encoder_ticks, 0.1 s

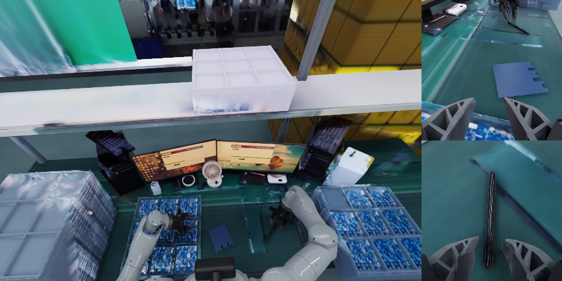R joints -13 -30 -15 -61 25 -54 83, 346 -377 30, -36 36 -86, 70 71 0, 33. L joints 85 -44 -80 -111 -11 28 -71, 358 106 125, 14 -79 -60, -98 -18 0, 34. Camera -51 -6 1248, 68 -1 -73, -5 -100 -4
1903,1709,1872,1353,2334,1439,2994,33,3017,1545,1133,786,1925,2363,1238,34

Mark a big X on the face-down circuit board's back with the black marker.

1903,1697,1860,1377,2342,1433,2994,26,3017,1545,1133,786,1925,2363,1238,33
